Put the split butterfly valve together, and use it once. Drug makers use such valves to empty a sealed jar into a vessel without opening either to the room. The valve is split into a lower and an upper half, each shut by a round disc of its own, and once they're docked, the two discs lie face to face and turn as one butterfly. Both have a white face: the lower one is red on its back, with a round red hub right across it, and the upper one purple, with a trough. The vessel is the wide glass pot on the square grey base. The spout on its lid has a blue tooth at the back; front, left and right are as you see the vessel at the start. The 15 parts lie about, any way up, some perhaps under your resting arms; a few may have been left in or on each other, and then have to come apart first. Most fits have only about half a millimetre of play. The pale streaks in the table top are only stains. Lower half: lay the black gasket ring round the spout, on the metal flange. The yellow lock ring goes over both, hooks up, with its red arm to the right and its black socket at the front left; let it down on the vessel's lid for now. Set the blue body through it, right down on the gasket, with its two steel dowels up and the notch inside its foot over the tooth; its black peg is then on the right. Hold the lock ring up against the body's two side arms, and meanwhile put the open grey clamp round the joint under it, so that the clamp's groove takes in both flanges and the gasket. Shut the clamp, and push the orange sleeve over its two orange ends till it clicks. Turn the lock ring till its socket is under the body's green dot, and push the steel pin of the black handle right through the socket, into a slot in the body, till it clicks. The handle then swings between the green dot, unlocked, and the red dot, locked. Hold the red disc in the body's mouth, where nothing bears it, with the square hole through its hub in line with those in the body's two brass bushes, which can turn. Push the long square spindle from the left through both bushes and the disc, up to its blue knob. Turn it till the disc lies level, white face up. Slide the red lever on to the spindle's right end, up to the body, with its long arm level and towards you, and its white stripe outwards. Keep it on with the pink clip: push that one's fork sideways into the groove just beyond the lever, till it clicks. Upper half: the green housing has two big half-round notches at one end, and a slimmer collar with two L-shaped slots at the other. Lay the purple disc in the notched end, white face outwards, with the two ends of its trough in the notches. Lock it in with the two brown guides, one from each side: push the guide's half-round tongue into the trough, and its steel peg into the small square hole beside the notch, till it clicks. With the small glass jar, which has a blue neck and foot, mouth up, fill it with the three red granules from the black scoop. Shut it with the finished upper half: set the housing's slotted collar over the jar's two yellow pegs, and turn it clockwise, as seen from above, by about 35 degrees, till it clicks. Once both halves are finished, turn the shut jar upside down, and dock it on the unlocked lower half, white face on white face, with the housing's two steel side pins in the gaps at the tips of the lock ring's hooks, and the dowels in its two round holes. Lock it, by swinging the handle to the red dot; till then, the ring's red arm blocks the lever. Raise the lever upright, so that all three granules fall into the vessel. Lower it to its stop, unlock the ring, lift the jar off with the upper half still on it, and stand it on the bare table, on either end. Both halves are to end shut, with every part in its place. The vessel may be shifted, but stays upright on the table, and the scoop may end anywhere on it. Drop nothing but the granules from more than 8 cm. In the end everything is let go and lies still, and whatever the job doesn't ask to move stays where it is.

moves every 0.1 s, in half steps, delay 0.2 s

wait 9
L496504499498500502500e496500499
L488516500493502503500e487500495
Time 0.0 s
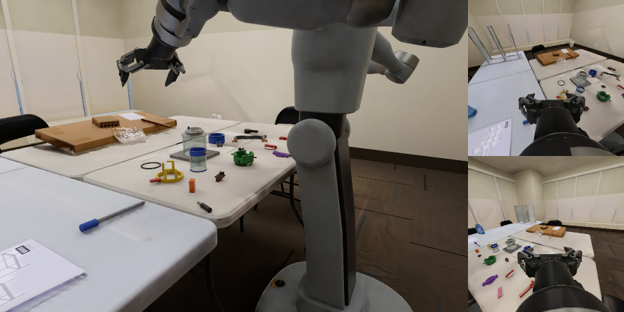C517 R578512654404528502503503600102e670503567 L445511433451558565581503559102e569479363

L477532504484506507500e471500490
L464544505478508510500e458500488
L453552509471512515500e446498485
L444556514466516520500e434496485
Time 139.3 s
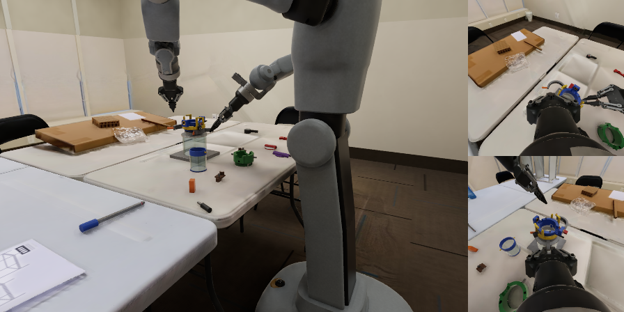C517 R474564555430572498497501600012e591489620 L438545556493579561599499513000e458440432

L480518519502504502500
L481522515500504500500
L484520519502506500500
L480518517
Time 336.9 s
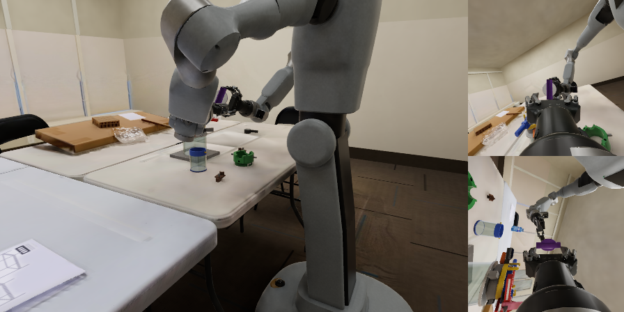C517 R485528539442468425536407512081e586485621 L484529531522492597592534482077e486485382

hold
L503500507
L503498515
L506498520
L505496517
L503496517
L501494515
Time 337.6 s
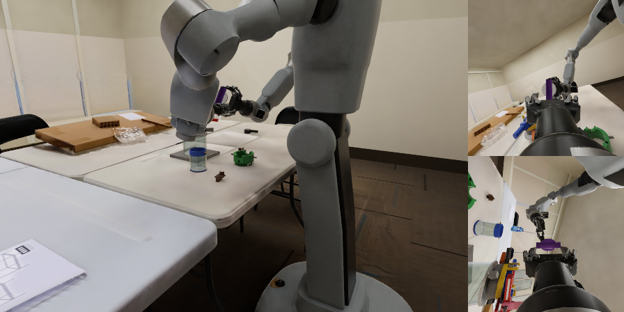C517 R485528539442468425536407512081e586485621 L485529534522492597592534482077e486487382

L501494515e508518502
L500496512e510518500
L502498511
L502498511
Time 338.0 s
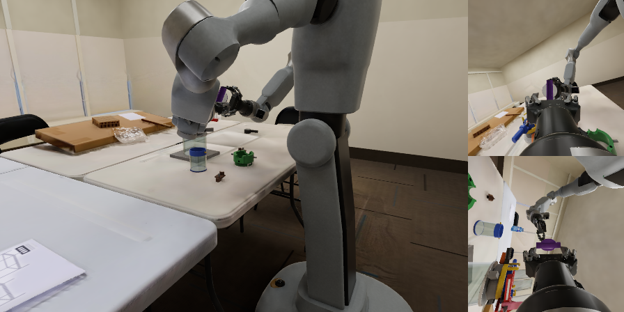C517 R485528539442468425536407512081e586485621 L485528536522492597592534482077e486489383

L502498511
L502496511
L500496510
L500496510
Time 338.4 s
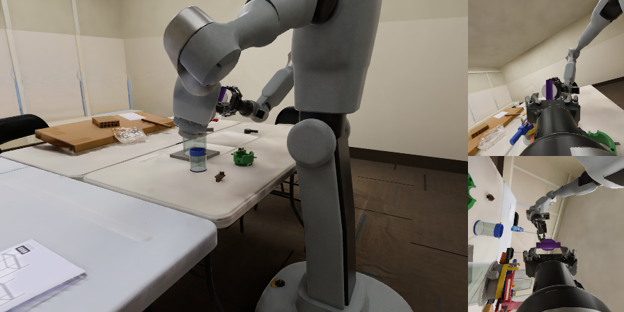C517 R485528539442468425536407512081e586485621 L486528538522492597592534482077e487491384

L500496512e510518500
L500496512e510520500
L502498509
L502498509
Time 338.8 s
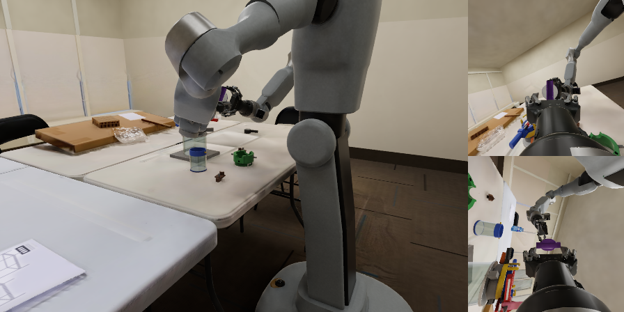C517 R485528539442468425536407512081e586485621 L486528540522492597592534482077e487493385

L501500506500500502460
L500498502500500502460
L498498502500500502460
L500498502500500502460
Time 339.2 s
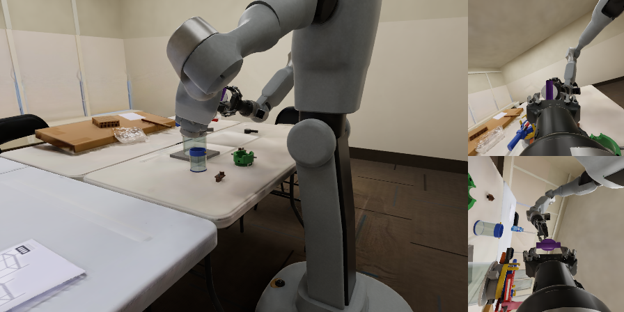C517 R485528539442468425536407512081e586485621 L486528541522492597592534482062e488495385

L500498502500500500460
L500498502500500500460
hold
hold
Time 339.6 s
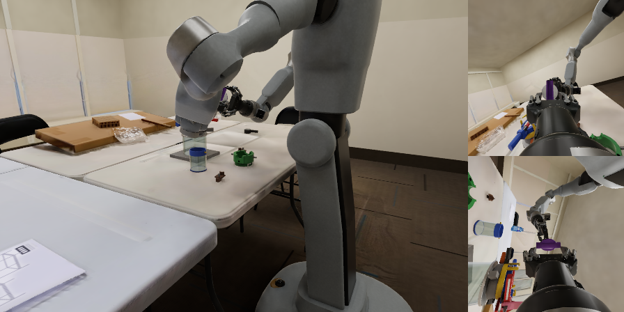C517 R485528539442468425536407512081e586485621 L486528541522493597592534482056e488495385

hold
hold
R500500500500500500514
R500500500500500500513
R500500500500500500511
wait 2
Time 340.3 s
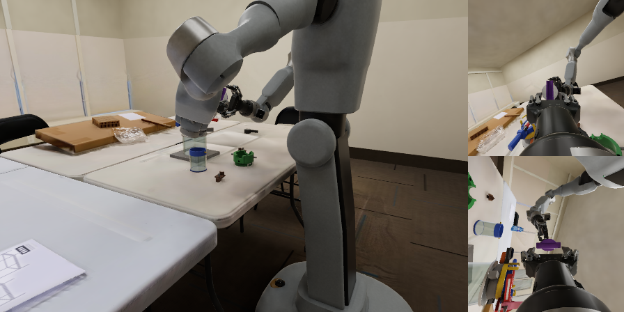C517 R485528539442468425536407512091e586485621 L486528541522493597592534482056e488495385

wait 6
R506504509
R513508517
R515510519
R516510522 L501502496
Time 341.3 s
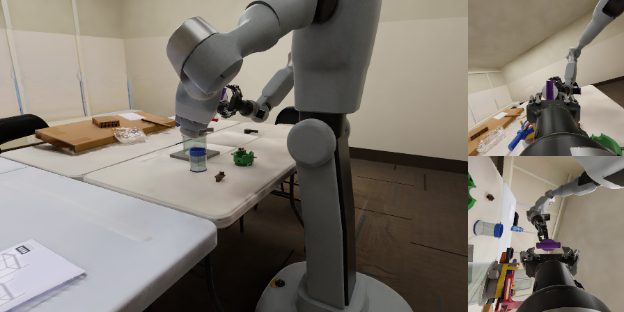C517 R485528540442468425536408512092e586485621 L486528541522493597592534482056e488495385

R518508524 L501502494498500502490
R517508528 L500504492
R517508526e529510499 L500504492e510502492
R517508526e531512500 L502506492498500500490e512504492
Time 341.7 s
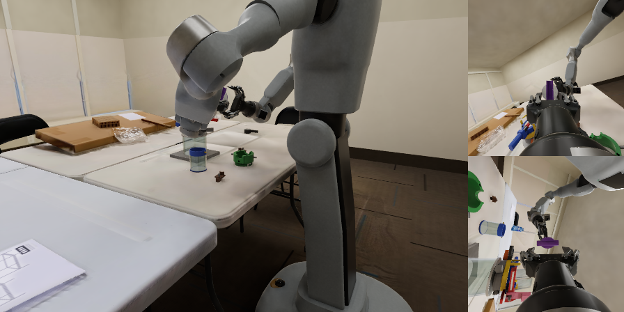C517 R488530544442468425536408512092e589485622 L486528541522493597592535482056e488494385

R513506525 L502506492
R513502525 L505510495492500500490
R515502525 L507516495485500501490
R517502530 L511514496485500501490
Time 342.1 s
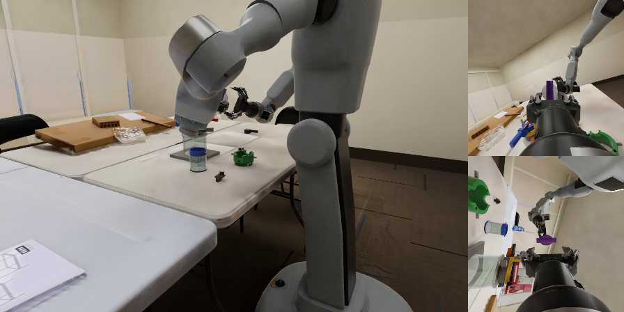C517 R492531549442468425536407512092e594485622 L486529540522495598592535481056e489494383

R517502528 L511512496487500502490
R515500527e527506499 L511514496487500502490
R513500527e529508498 L511514496487502502490
R506500520 L513520496484502501490
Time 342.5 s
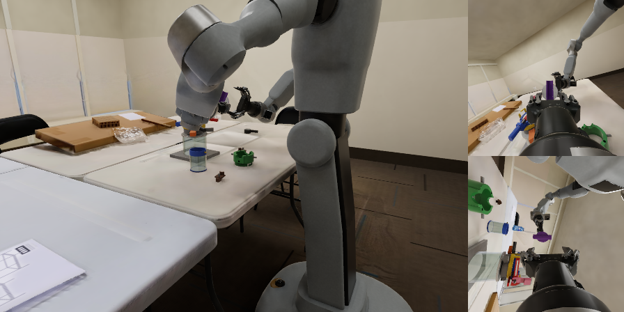C517 R495531554442468425536407512092e596485622 L488532539521505598592534478056e489491382

R503500507 L515526495479500502490
L520526494477500504490
L517516495483502503490
Re513512496 L515514497485502501490
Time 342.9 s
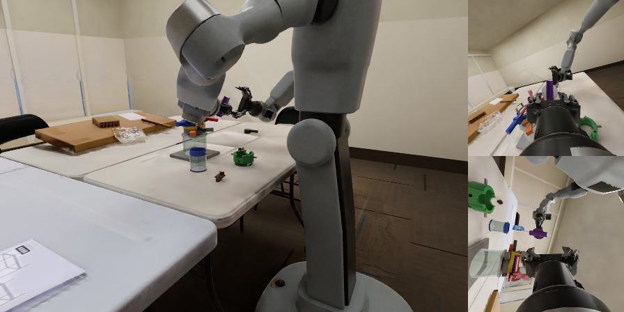C517 R496531557442468425536407512092e600486622 L489537538521519596591532474056e488488381

Re515514495 L513524494479500502490
L518526493477500502490
L517516497484500501490
L517518497484500501490
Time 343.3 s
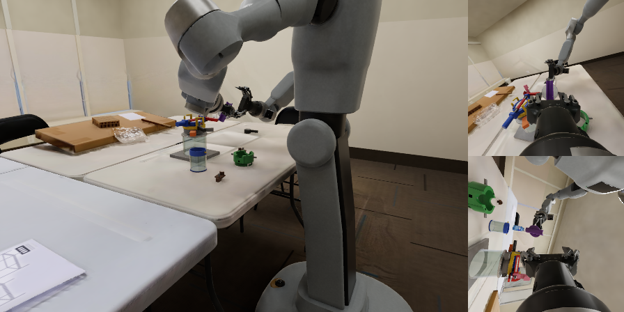C517 R496531557442468425536408512092e601487621 L492542537521532592590530469056e488486381

L517524495479502502490
L519524496477502504490
Re511512496 L515518497485500503490
Re513514494 L517516497485502501490
